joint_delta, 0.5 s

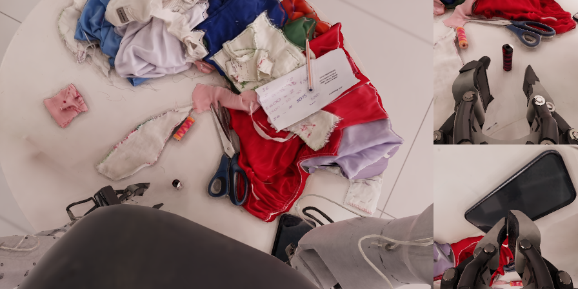R joints 14 -87 -78 -109 -152 -20 -5, 231 -180 51, 0 0 -100, -88 48 -1, 1. L joints 102 -52 -35 -77 63 14 48, 205 157 62, 83 -52 -22, -53 -85 1, 37. Camera 192 -1 1118, 16 8 -98, 42 -91 0

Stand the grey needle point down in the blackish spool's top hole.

R512561524459552465544499 L500500500500500500500501
